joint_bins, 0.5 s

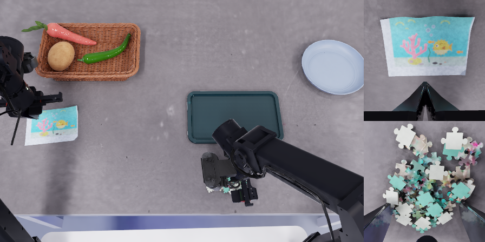R joints 35 91 50 -49 1 -60, 209 -164 13, 0 -1 -100, 100 9 0, 72. L joints 8 109 93 -73 0 1, 356 344 100, -2 0 -100, 9 -100 0, 0. Camera -4 -3 848, 41 -2 -91, -3 -100 1

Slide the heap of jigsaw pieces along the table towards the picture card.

137 135 135 128 128 137 200 128 128 128 128 128 128 0
